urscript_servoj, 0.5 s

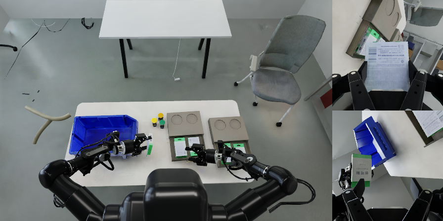R joints 73 -60 -23 96 -8 37 16, 318 -128 214, 21 88 -42, -48 -28 -83, 80. L joints -76 51 17 -98 -10 -20 -2, 379 88 231, 35 -81 -47, 48 -28 83, 69. Camera 1 8 1275, 49 -2 -87, -1 -100 1
servoj([1.2658, -1.0401, -0.3991, 1.6801, -0.1351, 0.6445, 0.2817]) # right
rq_move(22) # right
servoj([-1.3231, 0.8956, 0.2921, -1.7114, -0.1702, -0.3544, -0.0294]) # left
rq_move(54) # left

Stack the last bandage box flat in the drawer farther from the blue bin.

servoj([1.2556, -1.0129, -0.3761, 1.7993, -0.0226, 0.5667, 0.3181]) # right
rq_move(1) # right
servoj([-1.2327, 0.7729, 0.2578, -1.7769, -0.2319, -0.2513, -0.1727]) # left
rq_move(65) # left
